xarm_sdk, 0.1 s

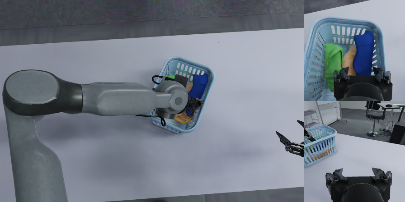R 303 -449 181, 77 30 -57, 38 -93 2, 89. L 447 -131 114, 29 -35 -89, -43 -88 21, 75. Camera 146 36 1025, 32 -2 -95, -6 -100 0
right.set_servo_cartesian([302.8, -449.0, 180.7, 178.4, -55.5, 23.6])
right.set_gripper_position(850)
left.set_servo_cartesian([446.5, -130.9, 113.8, 166.9, -24.1, -20.6])
left.set_gripper_position(714)

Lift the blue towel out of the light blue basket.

left.set_servo_cartesian([452.6, -134.3, 90.0, 167.7, -24.2, -21.1])
left.set_gripper_position(726)
